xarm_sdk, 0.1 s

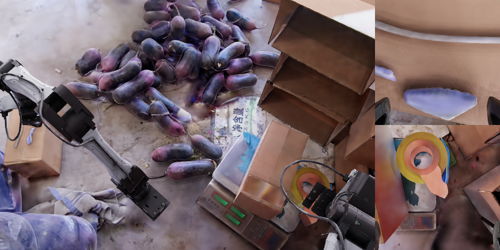R 275 -216 360, 39 3 -92, 8 -100 0, 98. L -55 685 196, -12 6 -99, 51 86 -1, 87. Camera -92 -48 1213, 32 28 -91, 66 -75 0
right.set_servo_cartesian([275.5, -216.1, 360.1, 179.7, -23.2, 4.7])
right.set_gripper_position(844)
left.set_servo_cartesian([-54.8, 684.7, 196.0, -179.3, -7.4, 149.1])
left.set_gripper_position(749)

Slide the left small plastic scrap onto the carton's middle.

right.set_servo_cartesian([275.3, -216.1, 359.9, 179.7, -23.1, 4.8])
right.set_gripper_position(850)
left.set_servo_cartesian([-53.2, 686.0, 190.6, -179.3, -7.3, 149.1])
left.set_gripper_position(759)
